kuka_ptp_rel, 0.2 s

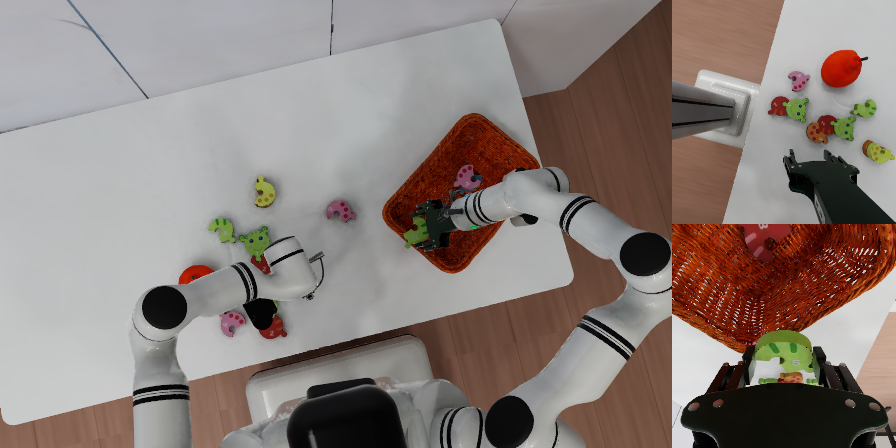R joints 54 54 13 81 139 -43 93, 320 -218 144, 3 43 -90, -100 7 0, 49. L joints -84 -103 -19 -69 -86 62 -5, 290 26 72, 0 0 -100, 97 26 0, 63. Camera 198 -24 1417, 13 -3 -99, -22 -97 0

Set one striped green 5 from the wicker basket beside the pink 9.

R: PTP_REL {A1 6.69, A2 5.54, A3 -1.33, A4 -0.52, A5 -2.25, A6 -1.15, A7 2.29}
R: GRIP(37.7)
L: GRIP(62.9)
